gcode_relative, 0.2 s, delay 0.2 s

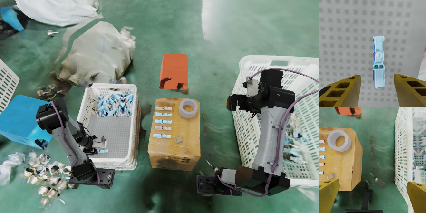R 275 -354 610, 46 0 -89, 0 -100 -1, 94. L 185 376 165, 4 -24 -97, -99 -15 -1, 44. Camera -152 -22 1252, 52 2 -85, 7 -100 1

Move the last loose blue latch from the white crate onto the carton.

T2 G91 G1 X0.3 Y1.5 Z-5.2 A0.1 B-0.2 C0.0 S45.7
